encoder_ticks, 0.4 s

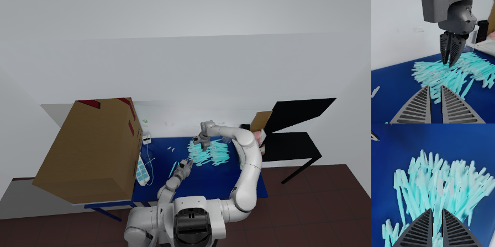R joints 33 -31 -128 -86 34 -30 55, 552 -167 60, 2 1 -100, 98 21 2, 19. L joints 94 10 29 -146 3 61 -1, 441 -44 101, 75 -43 -51, -49 -87 1, 20. Camera -129 22 1303, 61 -4 -79, -8 -100 -1
2428,1693,597,1068,2435,1705,2674,19,3118,2166,2380,387,2088,2739,2040,20

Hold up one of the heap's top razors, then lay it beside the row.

2404,1695,630,1085,2477,1609,2667,19,3121,2174,2386,391,2090,2718,2042,22
